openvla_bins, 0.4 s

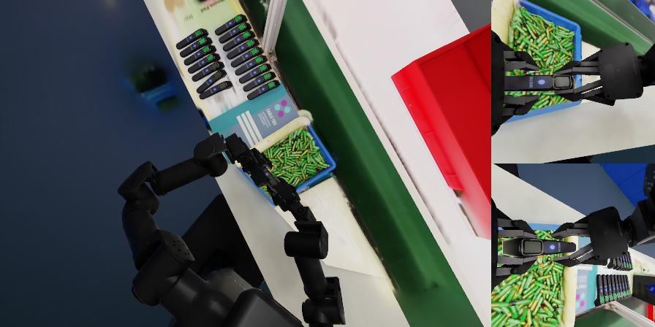R 109 78 1084, -40 -49 78, 80 -60 3, 33. L 69 26 1089, 47 35 81, -77 61 18, 45. Camera 1215, 0 -5 -100

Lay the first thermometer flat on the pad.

143 148 127 128 127 134 0 114 110 120 127 129 122 90
